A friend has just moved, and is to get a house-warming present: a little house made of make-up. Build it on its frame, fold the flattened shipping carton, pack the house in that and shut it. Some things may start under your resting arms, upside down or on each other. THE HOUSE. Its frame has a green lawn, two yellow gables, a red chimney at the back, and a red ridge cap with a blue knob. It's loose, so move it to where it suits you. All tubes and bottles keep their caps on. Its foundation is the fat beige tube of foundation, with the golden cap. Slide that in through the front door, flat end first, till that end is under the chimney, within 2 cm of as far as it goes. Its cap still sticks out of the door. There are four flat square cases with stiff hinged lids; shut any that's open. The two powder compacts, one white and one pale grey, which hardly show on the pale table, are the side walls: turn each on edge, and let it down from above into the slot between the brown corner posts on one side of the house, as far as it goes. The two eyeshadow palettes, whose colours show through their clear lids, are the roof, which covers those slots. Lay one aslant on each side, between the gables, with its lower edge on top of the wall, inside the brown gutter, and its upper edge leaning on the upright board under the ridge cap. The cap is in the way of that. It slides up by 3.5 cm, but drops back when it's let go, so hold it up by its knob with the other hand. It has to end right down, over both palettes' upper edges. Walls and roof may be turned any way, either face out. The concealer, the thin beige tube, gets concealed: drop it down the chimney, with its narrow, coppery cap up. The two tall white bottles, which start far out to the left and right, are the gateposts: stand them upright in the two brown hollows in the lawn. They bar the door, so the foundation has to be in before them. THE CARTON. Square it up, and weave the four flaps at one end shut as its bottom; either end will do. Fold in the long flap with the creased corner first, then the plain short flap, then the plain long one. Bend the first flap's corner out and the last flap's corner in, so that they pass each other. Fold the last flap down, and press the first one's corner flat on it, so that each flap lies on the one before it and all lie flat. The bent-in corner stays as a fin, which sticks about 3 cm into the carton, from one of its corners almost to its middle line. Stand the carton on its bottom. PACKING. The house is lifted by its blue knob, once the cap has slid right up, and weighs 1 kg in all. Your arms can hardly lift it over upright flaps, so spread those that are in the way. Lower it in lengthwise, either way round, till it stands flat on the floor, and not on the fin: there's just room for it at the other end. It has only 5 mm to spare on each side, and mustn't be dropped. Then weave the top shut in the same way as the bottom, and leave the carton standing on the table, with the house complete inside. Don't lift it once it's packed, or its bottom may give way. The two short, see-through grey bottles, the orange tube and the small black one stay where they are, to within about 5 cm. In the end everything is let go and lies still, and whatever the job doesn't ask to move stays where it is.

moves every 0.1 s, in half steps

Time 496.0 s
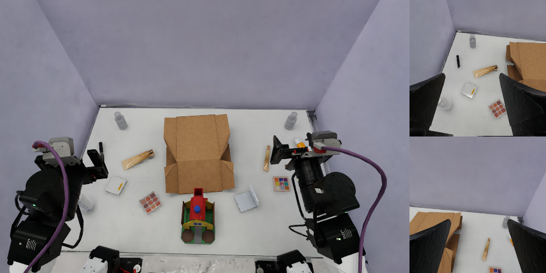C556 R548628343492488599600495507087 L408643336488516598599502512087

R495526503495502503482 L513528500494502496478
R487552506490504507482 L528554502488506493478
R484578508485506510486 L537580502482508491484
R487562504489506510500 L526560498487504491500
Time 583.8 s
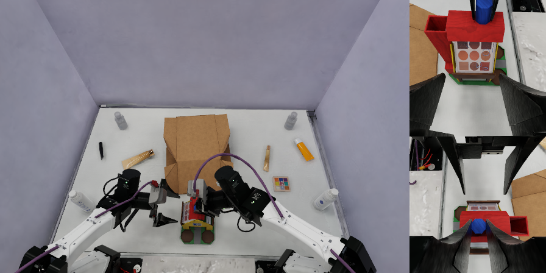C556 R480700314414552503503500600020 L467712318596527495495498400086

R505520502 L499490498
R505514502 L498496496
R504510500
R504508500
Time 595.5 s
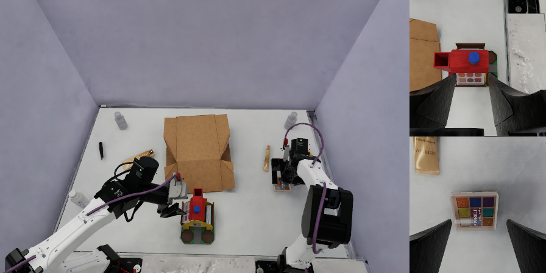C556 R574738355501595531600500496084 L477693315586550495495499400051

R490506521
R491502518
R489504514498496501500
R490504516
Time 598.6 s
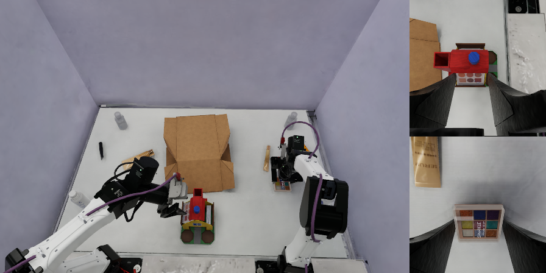C556 R573741358500596527600501498070 L477693315586550495495499400051

R500500500501500497460
R500500500499500498460
hold
hold
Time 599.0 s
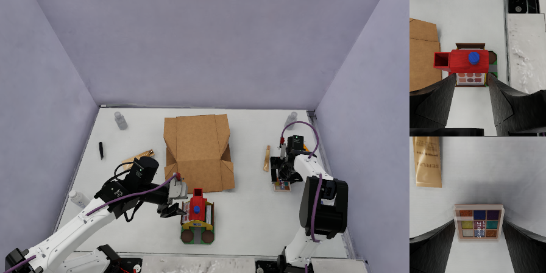C556 R573741358500596527600501498070 L477693315586550495495499400051

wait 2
R499468489503498501490
R495436480
R472420471506482508490
R452408470515470513490
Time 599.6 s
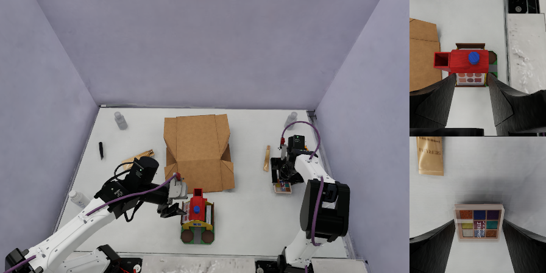C556 R572737355499597525600502499070 L477693315586550495495499400051

R434416475522458518490
R419434471523450524490
R413458460518446527490
R411472451514444529490
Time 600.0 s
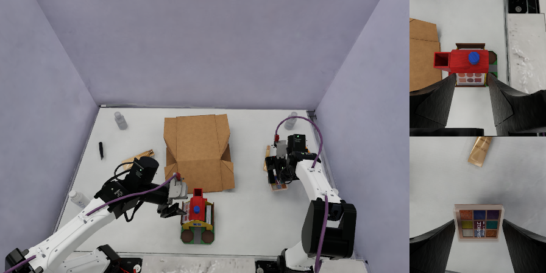C556 R562726353485593534598509520070 L477693315586550495495499400051

R412472452516444528490
R411466455520442528490
R411462455523442529490
R412462454525442528490
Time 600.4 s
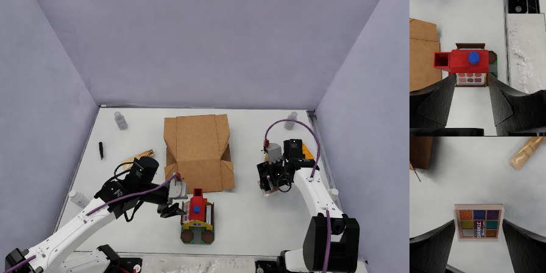C556 R552722348469588535590515540070 L477693315586550495495499400051

R413464451524444530490
R414464449524444530490
R413464447524444530490
R413462445526444530490
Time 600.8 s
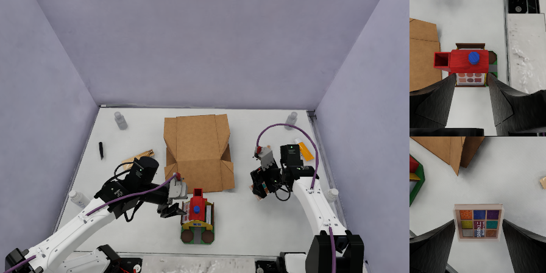C556 R540716341450580534574519564070 L477693315586550495495499400051

R413462442527444531490
R417462441527444531490
R419462440526444534490
R421462439526444534490
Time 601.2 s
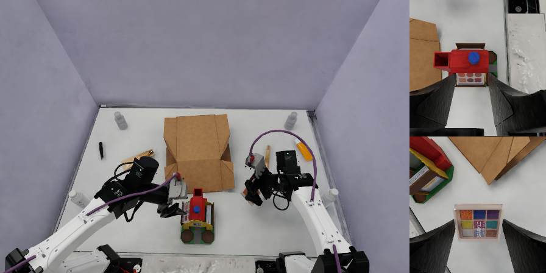C556 R530711335435570530555517582070 L477693315586550495495499400051

R421462436526444534490
R422462434529446535490
R424460433529446535490
R426460432529446537490
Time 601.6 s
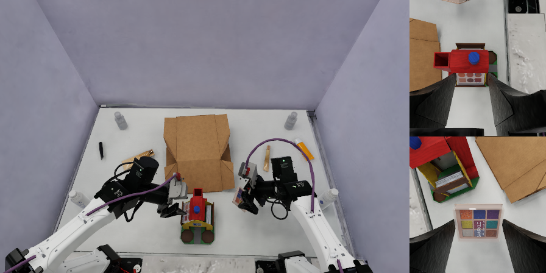C556 R521707327423561521536514592070 L477693315586550495495499400051

R430460441529448537490
R435466445527454536490
R445470452525460532490
R452482466520470526490
